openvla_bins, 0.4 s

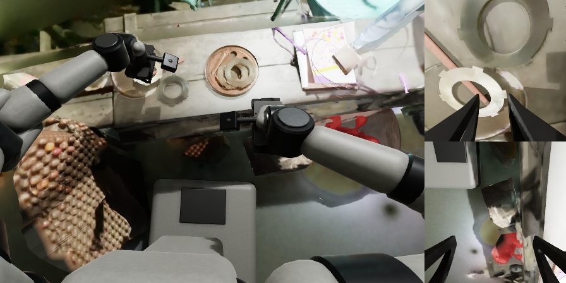R 129 -24 621, 2 21 98, 2 -98 21, 89. L -202 -207 756, 3 25 97, -13 96 -24, 33. Camera 744, -3 -20 -98

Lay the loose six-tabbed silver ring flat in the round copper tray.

128 128 128 128 128 128 253 128 124 129 112 116 80 99
